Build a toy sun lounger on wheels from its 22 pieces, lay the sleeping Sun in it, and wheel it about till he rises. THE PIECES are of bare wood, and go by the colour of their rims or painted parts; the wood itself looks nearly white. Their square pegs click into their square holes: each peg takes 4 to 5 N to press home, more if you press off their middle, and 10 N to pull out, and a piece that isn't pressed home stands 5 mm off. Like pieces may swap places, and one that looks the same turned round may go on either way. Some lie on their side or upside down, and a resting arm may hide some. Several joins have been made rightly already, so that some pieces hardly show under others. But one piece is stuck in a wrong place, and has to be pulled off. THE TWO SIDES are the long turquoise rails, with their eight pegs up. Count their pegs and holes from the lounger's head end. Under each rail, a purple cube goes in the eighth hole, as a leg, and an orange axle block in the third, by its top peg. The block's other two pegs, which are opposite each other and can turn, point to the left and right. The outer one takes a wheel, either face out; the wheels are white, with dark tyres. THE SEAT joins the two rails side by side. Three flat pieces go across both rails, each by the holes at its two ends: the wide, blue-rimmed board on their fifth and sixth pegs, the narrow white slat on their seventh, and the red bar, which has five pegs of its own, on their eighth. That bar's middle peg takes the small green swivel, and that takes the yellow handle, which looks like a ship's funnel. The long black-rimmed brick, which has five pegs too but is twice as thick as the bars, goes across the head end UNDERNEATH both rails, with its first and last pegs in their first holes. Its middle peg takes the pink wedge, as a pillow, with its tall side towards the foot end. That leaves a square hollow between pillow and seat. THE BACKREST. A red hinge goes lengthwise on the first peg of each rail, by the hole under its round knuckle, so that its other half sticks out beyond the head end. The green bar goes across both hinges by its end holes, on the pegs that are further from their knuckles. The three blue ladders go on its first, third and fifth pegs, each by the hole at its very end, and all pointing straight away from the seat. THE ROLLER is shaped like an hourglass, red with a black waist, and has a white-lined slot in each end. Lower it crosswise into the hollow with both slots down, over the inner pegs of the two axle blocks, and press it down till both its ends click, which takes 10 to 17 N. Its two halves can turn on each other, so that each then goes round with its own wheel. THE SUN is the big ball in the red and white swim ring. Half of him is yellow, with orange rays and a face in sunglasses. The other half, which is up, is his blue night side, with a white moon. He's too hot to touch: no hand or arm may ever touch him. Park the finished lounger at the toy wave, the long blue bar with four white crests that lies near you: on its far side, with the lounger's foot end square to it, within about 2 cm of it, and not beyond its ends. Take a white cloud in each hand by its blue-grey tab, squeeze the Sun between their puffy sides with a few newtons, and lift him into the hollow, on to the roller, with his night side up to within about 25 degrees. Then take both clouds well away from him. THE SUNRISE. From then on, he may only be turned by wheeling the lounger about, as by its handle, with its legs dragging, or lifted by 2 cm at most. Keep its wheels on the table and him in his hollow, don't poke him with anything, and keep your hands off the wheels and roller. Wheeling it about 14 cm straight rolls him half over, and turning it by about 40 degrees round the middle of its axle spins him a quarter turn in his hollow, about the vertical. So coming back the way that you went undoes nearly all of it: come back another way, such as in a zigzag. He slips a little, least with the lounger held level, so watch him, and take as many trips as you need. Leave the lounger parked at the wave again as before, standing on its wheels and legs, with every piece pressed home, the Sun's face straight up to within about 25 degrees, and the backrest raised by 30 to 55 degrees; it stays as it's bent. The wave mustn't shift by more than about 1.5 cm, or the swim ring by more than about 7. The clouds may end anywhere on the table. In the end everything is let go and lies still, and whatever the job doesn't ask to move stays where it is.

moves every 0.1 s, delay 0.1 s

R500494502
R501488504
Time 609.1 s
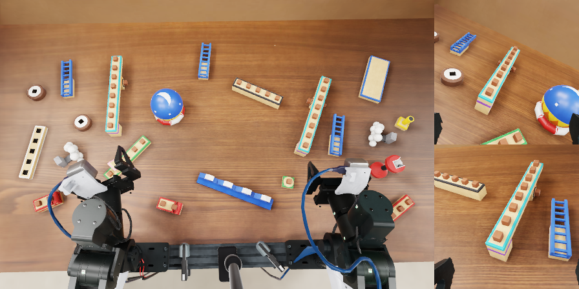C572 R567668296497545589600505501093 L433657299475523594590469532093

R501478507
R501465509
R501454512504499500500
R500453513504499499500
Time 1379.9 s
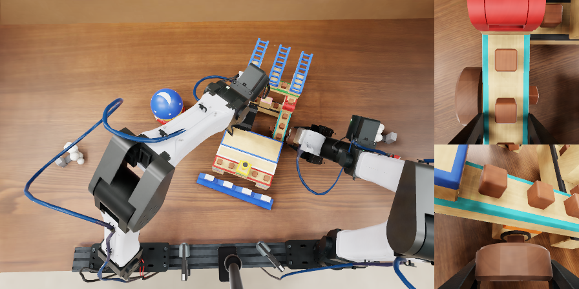C572 R554691322436558550531459586051 L514683334513594531594498465031

R506501503
R506501503
R506501503
R506500503
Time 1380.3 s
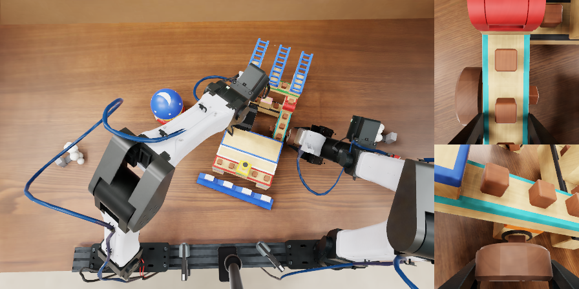C572 R554691322435557550531459586051 L514683334514594530594498465031

R505500503502501498490
R504500503
R504500503
R503500503
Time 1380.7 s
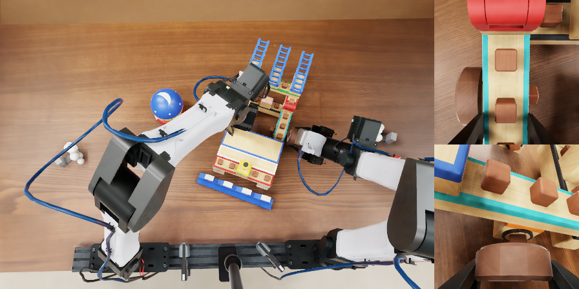C572 R554691322435557551530458586051 L514683334514594530594497465031

R503500502
R502500502 L498500501
R502500502 L498500501
R502500501 L498500501
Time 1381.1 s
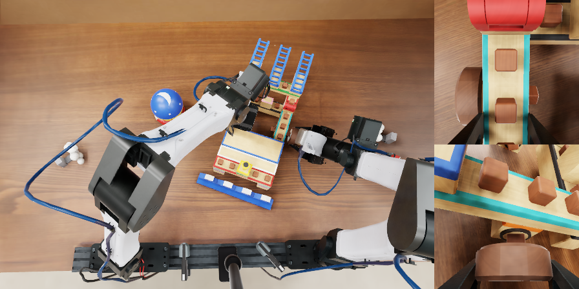C572 R555691322436557551530458585051 L514683334515594530594496465031

hold
L498500501
R502499501 L498500501
R503497501
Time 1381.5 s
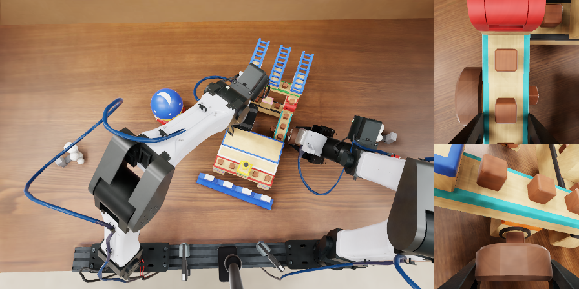C572 R555691322436557551530458585051 L514683334515594530594496465031

R503497501
R502497502
R501496503
R500496503
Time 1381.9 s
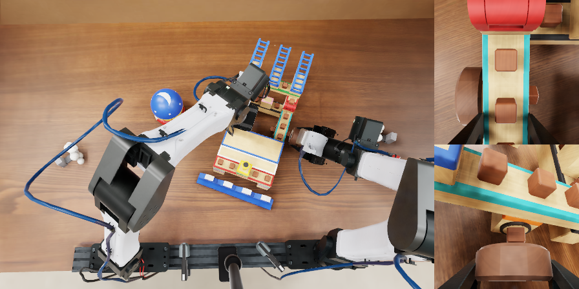C572 R556691322437558551531458585051 L514683334515594530594497465031

R500496503
R500496503
R500496503
R500496502
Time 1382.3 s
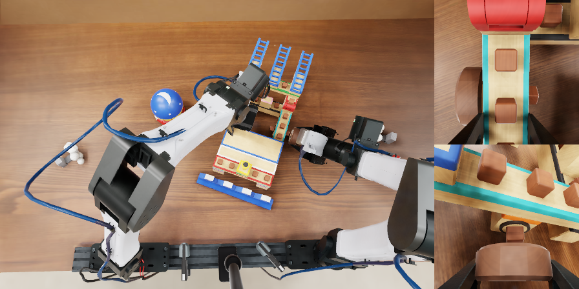C572 R556691322437558551531458585051 L514683334514594530594497465031

R500497501
R500498500
R500498501
R499498501
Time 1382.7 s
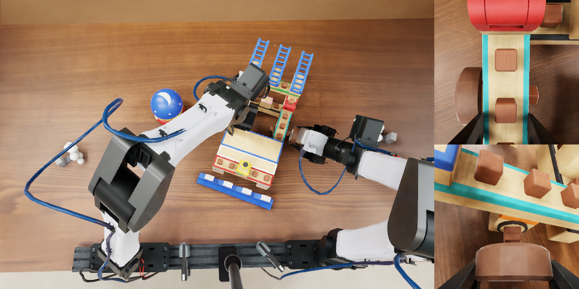C572 R556691323437558551531458585051 L514683334514594531594498465031

R500498501
R500498500
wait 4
R496499500
R493499500500499500490
R492499500
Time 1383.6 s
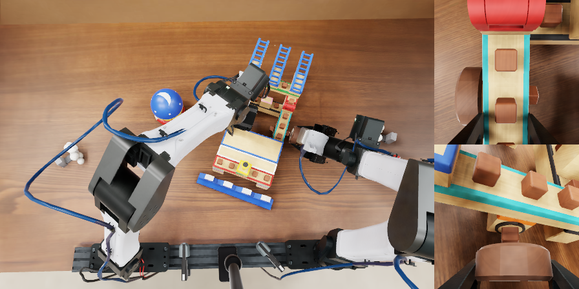C572 R556690323437558552531457585051 L514683334514594531594498465031

R492500500499499501490
R492501500
R492501500
R493502500
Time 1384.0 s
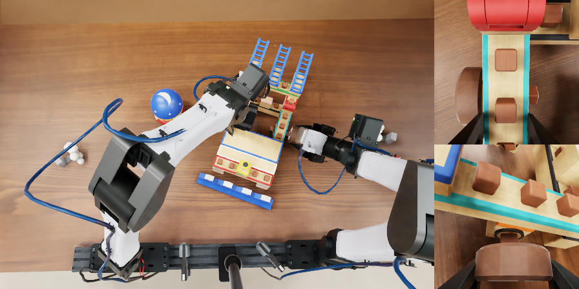C572 R555690323436557552530456585051 L514683334514594531594498465031

R495502500
R496502499
R496503499
R496503499
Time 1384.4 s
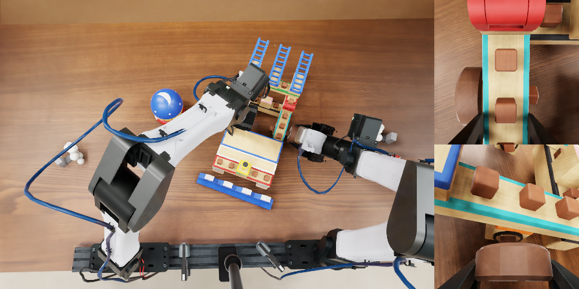C572 R554689323436557552530456585051 L514683334514594531594498465031

R496503499
R496502499
R497502498
R497502498 L502500499
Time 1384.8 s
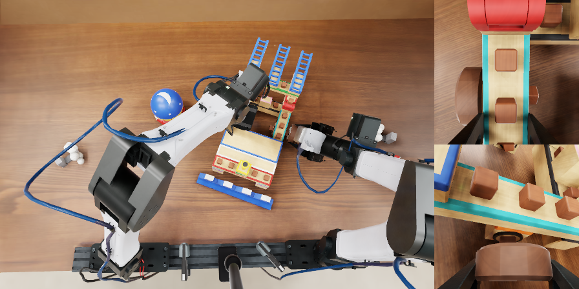C572 R554690324437557552530457585051 L514683334513594531594498465031

R498502498 L502500499
R498502498 L502500499
R498502498 L502500499
R498502498 L502500499
R498502498 L502500499
R498502498 L502500499
R498502497 L502500499
R499501497 L502500499
R499501497 L503500499
R499501498 L503500499
R502502497 L503500499
R505502496500500500490 L503500499
R506502495 L503499499
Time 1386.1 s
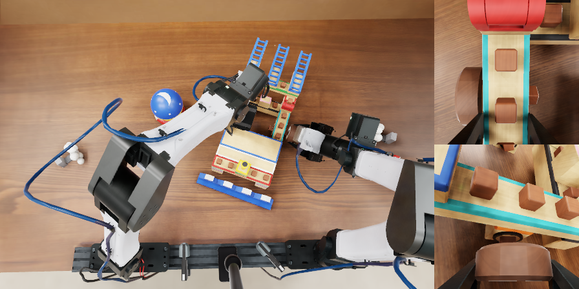C572 R553690324436557552530457585051 L513683334513594531594499466031

R506502496 L503499499
R504502496 L502499500
R504502497 L502499500
R504502497
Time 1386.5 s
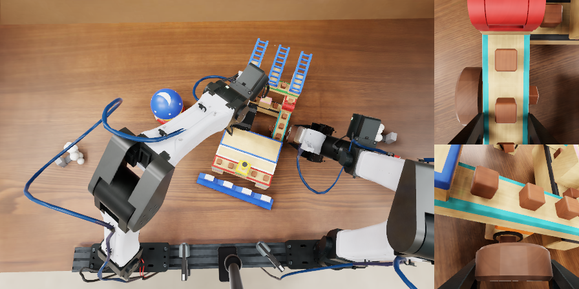C572 R554690323436557551530457585051 L513683334513594530594498465031

R504502497
R504502497
R503502498
R502501499
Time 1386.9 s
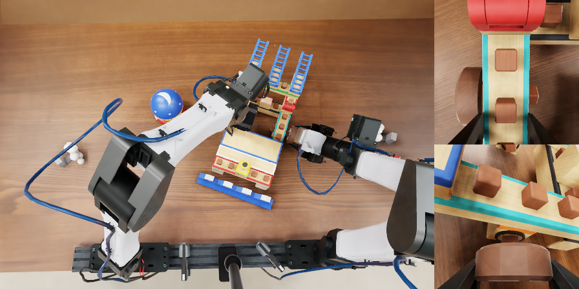C572 R554690323436557551530457585051 L514683334514594530594498465031

hold
hold
hold
hold
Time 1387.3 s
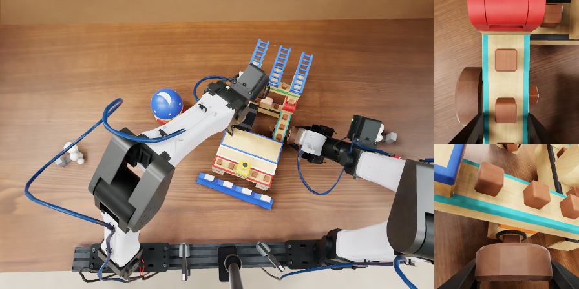C572 R554690322436557551530457585051 L514683333514594530594498465031

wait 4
R502499500501501499490
R503499498
R503499499
R503498501 L499499502
R502498502 L498499502
R502498502 L498500502
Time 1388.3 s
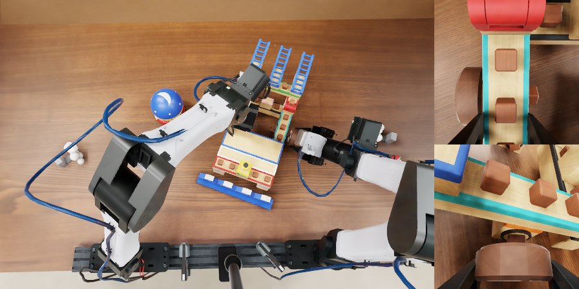C572 R554691321436557551530457585051 L515683333515594530594497465031

R502498502 L498500502
R502498502 L498500502
R502498502 L498500502
R501498502 L498500501
R501498502 L497501501
R501499502 L497501501
L497501501
L497501501
L497501501
R502497501499501499490 L497501500
R503495500498502498490 L498501500
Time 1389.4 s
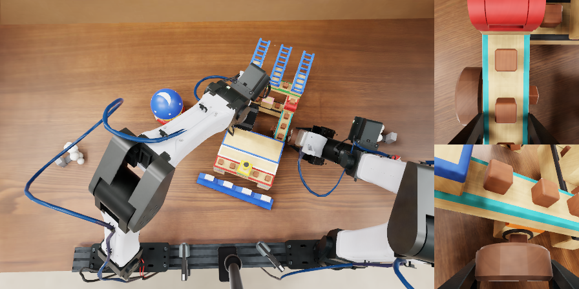C572 R555690321436557551530457585051 L515683334515594530594497465031

R503495502 L498501500
R503496504
R502498504
R501498504
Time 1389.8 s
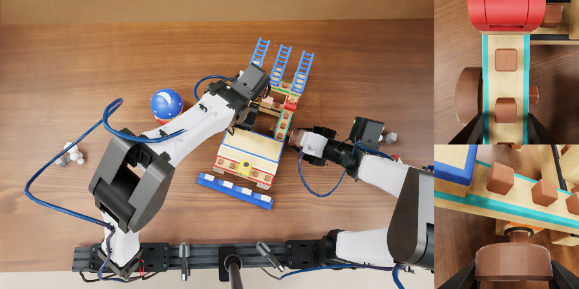C572 R555690321437559551530458585051 L514683334514594531594497465031

R501498504
R501498504
R501497504
R500497504
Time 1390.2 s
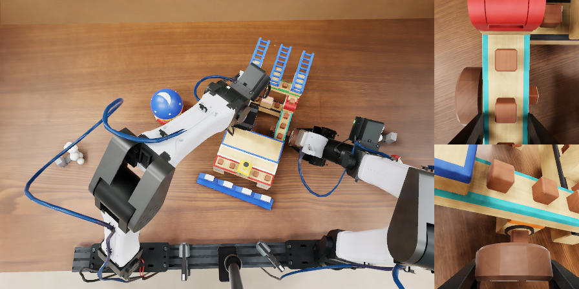C572 R555690321438559551530458585051 L514683334514594531594497465031

R500498503
R500499502
hold
hold
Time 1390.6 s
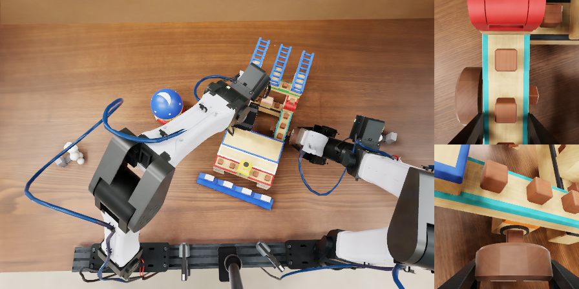C572 R556689322438559552530457585051 L514683334514594531594497465031

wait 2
R497500500500499501490
R495501501
R494501501
R493501501499499501490
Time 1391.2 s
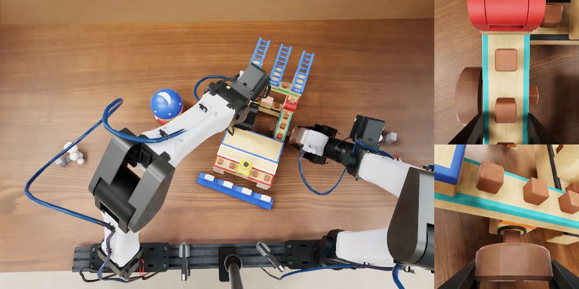C572 R555689322438559552531457585051 L514683334514594531594498465031

R493502500
R494502500498499501490
R496502500
R496501500
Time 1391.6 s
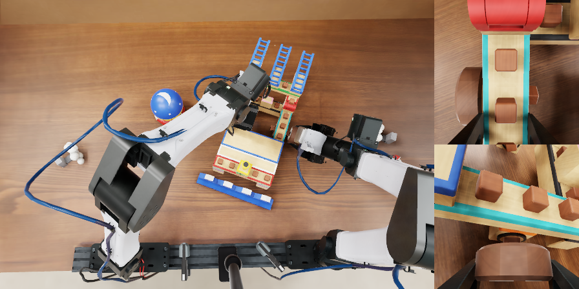C572 R554689322438559551531458585051 L514683334514594531594498465031

R496502500
R496502500
R497502499
R497502499 L501501498
R497502499
R497501499
R497501498
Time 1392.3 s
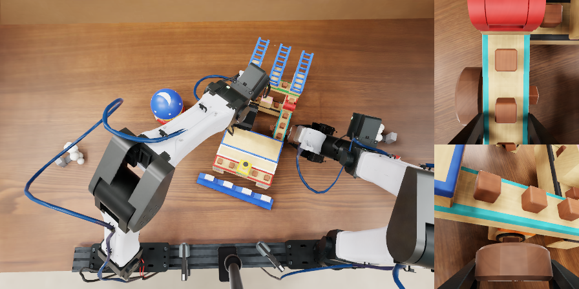C572 R554689323438559551531458585051 L514683334513594531594498465031

R498501498
R498501498
R498501498
R498500498
R499500499
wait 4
R501502499
R504503499501500501490
R504503499
R506504499 L502499501
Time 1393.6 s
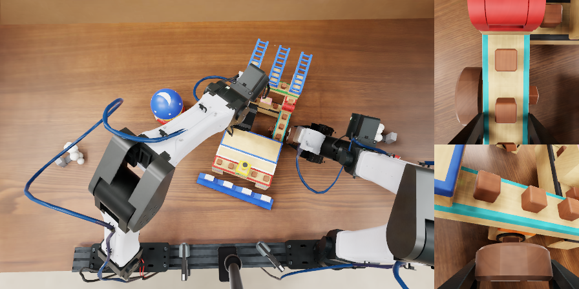C572 R553690322437559550531460586051 L513683334513594530594499465031

R507506499503501500490 L502498501
R506505499 L502498501
R506505497 L502498500
R505505495 L502498500
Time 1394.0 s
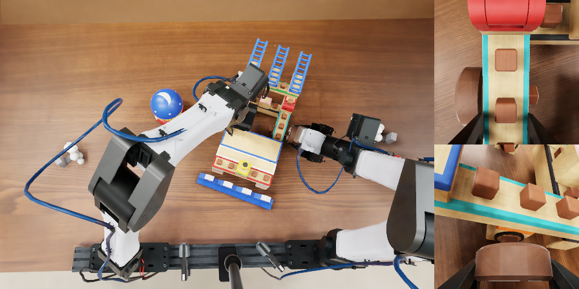C572 R554690323435557551530458586051 L513683334513594530594498466031

R505505495 L502498501
R505505495 L502499500
R505505495 L502498501
R504505496 L501499501
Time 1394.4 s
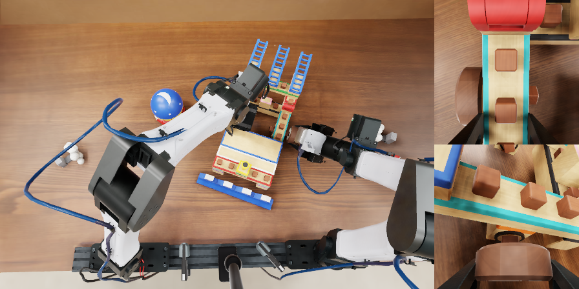C572 R554690323435557551531458585051 L514683333514594530594497466031

R503503498 L500498502
R502502499 L499498502
R502502499 L499498503
R502502500 L499498503
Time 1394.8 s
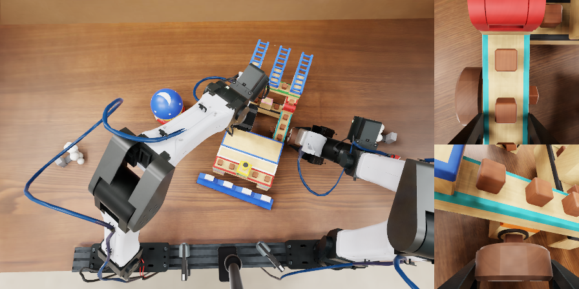C572 R554691322436557551531458585051 L514683333515595529594496465031

L499498503
L498498503
L499499503
L499499503
R501500500495500500490 L498498503
R501500499491500502490 L498499503
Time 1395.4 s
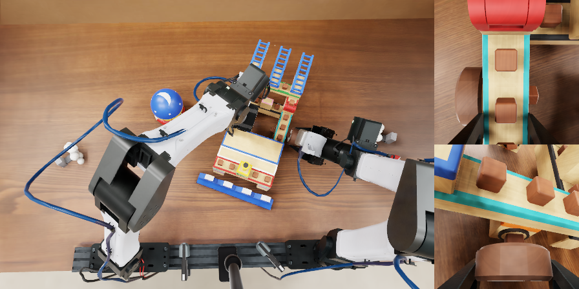C572 R554691321436558551531459586051 L514683333515595529594496465031

R502497502488500503490 L498499503
R504492509490501503490 L499499502
R504491511492501502490 L499499502
R503492510494500502490
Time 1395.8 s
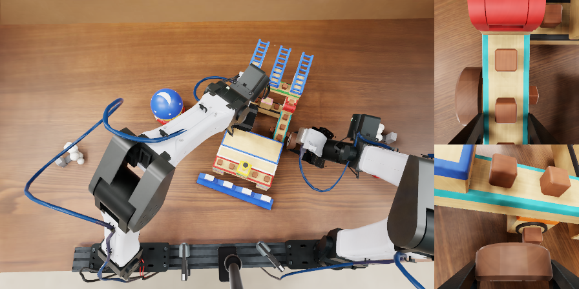C572 R554693318434563541533475591051 L514683333514594530594497465031

R503494509
R502494509
R502494508
R502494507
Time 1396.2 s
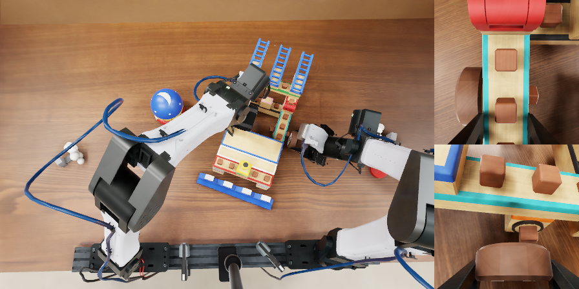C572 R555692319433564538533480592051 L514683334514594530594498465031

R502494508
R501494508
R501495506
R500497503
R500498501
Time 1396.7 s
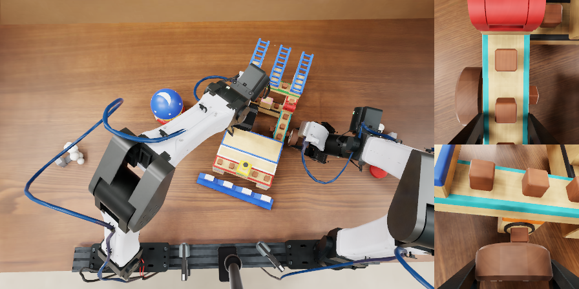C572 R555691321433564538533479592051 L514683334514594530594498465031

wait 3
R497499501
R495499502
R495499501
R497499501
R497499501
R497499501
R497499501
R497499501
R497499501
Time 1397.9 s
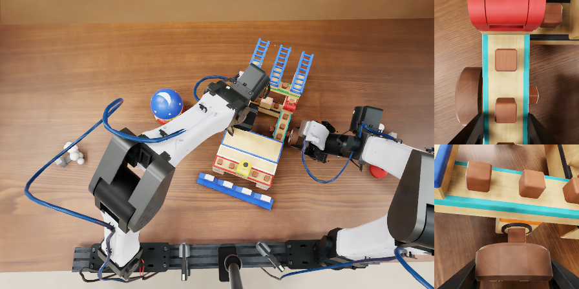C572 R555691321433563539533479592051 L514683334514594530594498465031

R498499500
hold
hold
hold
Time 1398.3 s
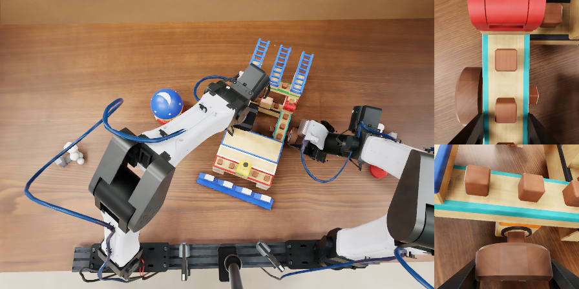C572 R554691321433563538534480592051 L514683334514594530594498465031

R499500501
R498500501500499500490
R497500501
R497500501
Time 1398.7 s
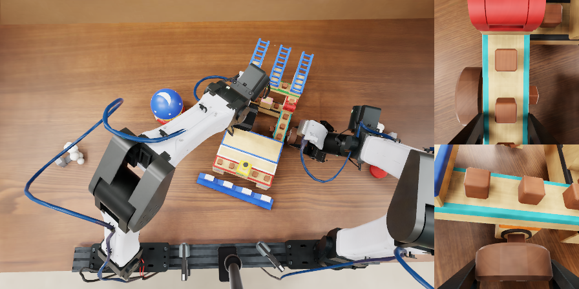C572 R554691321433563538533479592051 L514683334514594530594498465031

R497500502
R496500502499499501490
R497499501
R497499501
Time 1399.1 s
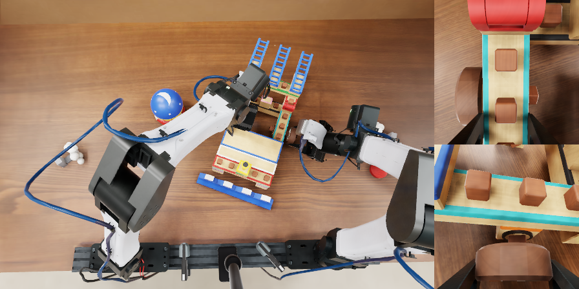C572 R553691322433564538533480592051 L514683334513594531594498465031

R497500501
R498500500
R498500500
R498500500
R498500500
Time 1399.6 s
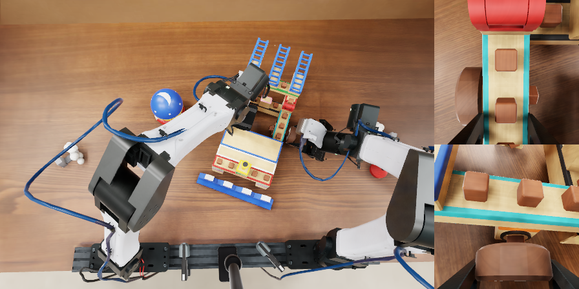C572 R553691322433564538533480592051 L514683334513594531594498465031

R498500499
R498500499 L502500499
R498500499 L502500499
R498500499 L502500499
R498500499 L502500499
L502500499
R501500498 L502500499
R505500497 L502500499
R507500498501500500490 L502500499
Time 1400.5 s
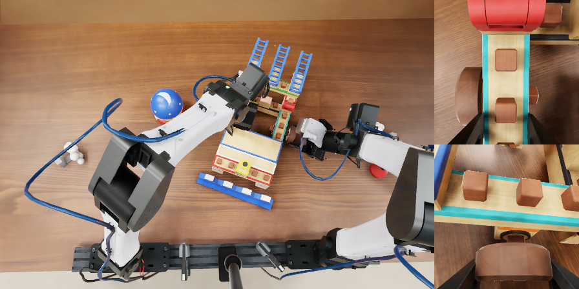C572 R553691322432563537533481593051 L513683334513594531594498465031

R505501502
R503502505504501499490
R503503505503501499490
R503503503
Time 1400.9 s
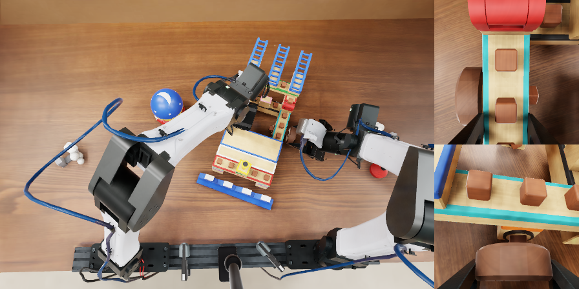C572 R553691322431563537532480593051 L513683334513594531594498466031

R503504500 L501501498
R503503500 L502501498
R503503500 L502500498
R503503500 L501500498
R503503500 L502501498
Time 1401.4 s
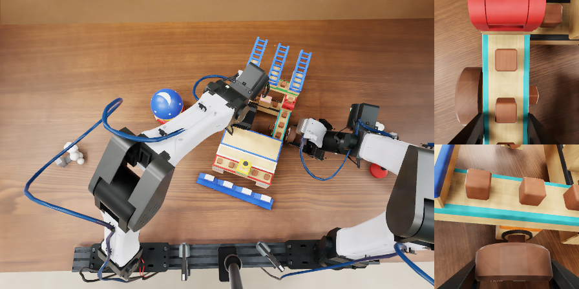C572 R553691323431562538532479592051 L513683334513594531594498466031

R503503499 L502501498
R503503498 L502500498
R502503498 L501500498
R502503498 L501501498
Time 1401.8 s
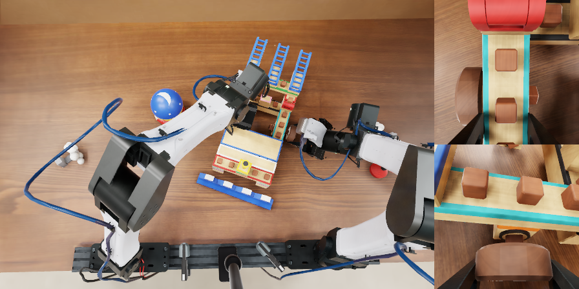C572 R553691323432562539532478592051 L513683334513594531594498466031

R502503498 L501501498
R502502498 L501500498
R501501498
R502502499 L498500500
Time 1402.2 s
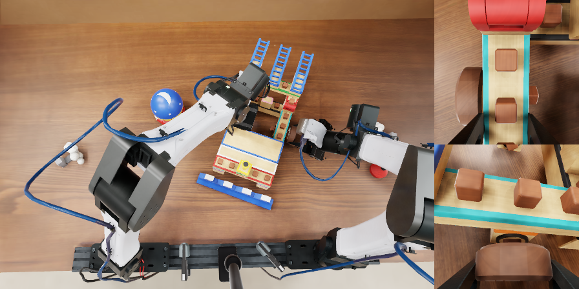C572 R553691323431562539533478592051 L514683334514594530594497465031

R502502500 L497500501
R501502500 L497500501
R502502500 L497500501
R502502500 L497500501
R502502500 L497500501
R501502500 L497500501
R501502500 L497500501
R502502500 L497500501
R499501501 L498500500
R495500502499502498490 L499500500
R493500502 L500500500501500502490
R492499502 L502500499
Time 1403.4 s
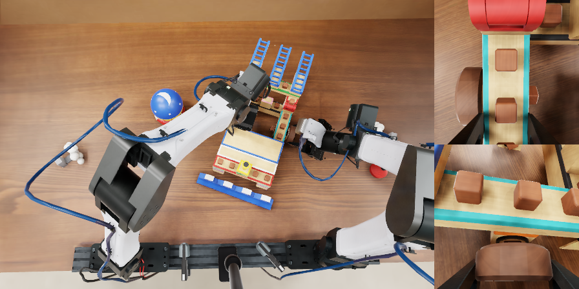C572 R553692323433563539533479592051 L514683334513594531594499465031

R492497501 L506500497
R491496502 L509500497
R492495502 L510500497
R493493502 L510499497
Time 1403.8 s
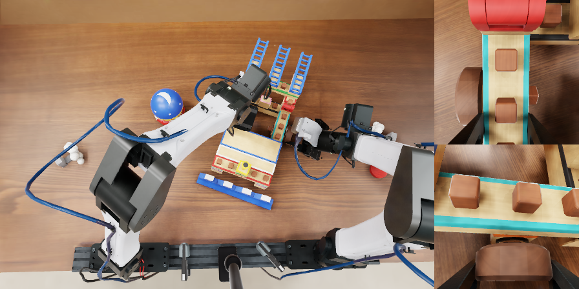C572 R552693324435565539535480592051 L513683334510594532594501465031

R494492501 L510499496499501497490
R494492501502498502490 L510499496499500497490
R494492501503498502490 L510499496499500497490
R494492502503498502490 L510499496499501497490
R493492501502498502490 L510499497499501497490
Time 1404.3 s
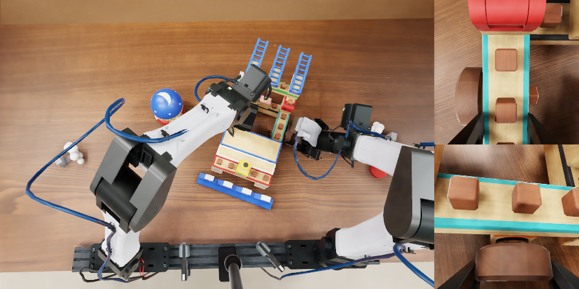C572 R552693324435566539535480592051 L513683334510594532594502466031

R493493501502498502490 L509499497499501497490
R493493501502498502490 L509499497499501497490
R493494500502498503490 L509499497499502498490
R493494500502498504490 L509499497499502498490
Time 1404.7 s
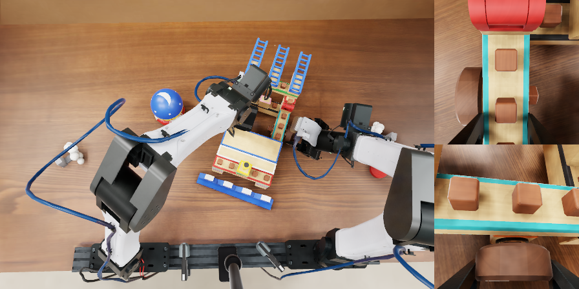C572 R552693324437567539535479591051 L513683334510594532594501467031

R493494500501498504490 L509499497499502498490
R493494500501498504490 L508499497499502498490
R493494500501498504490 L508499497499502498490
R493494500501498504490 L509500497499502498490
R493494500501498504490 L509500497499502498490
R493495500501498504490 L508499497499502498490
R493495500501497504490 L508500497499502498490
R493494500501497504490 L509500497499502498490
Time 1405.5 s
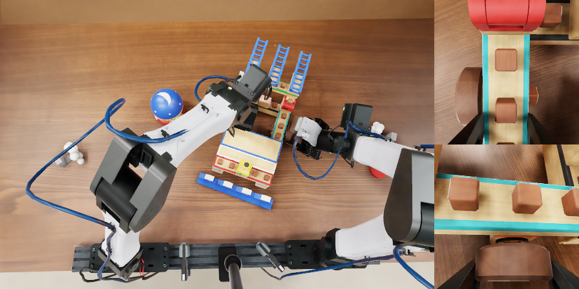C572 R552693324437566540536479591051 L513683334510594532594501467031

R491494500501497504490 L510500496499502498490
R489494501501497504490 L512500495
R490494501501497504490 L512500495
R490494501501497504490 L512500496499502498490
R490494501501497504490 L512500496499502497490
R490494501502497504490 L512500496498502497490
R490494501502497504490 L512500495498502497490
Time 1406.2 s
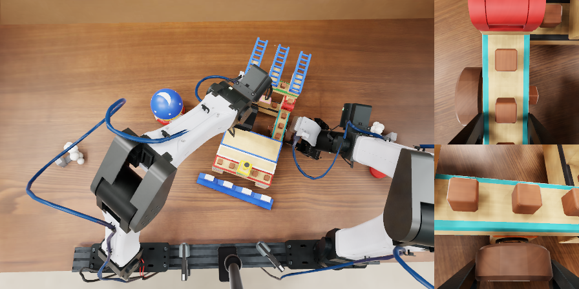C572 R552693324437567540536479591051 L513683334509594533594502467031

R490494500501497504490 L512500495498502497490
R490494499501497504490 L512501495498502497490
R491494499501497504490 L513501495498502497490
R491494499501497504490 L513501495498502497490
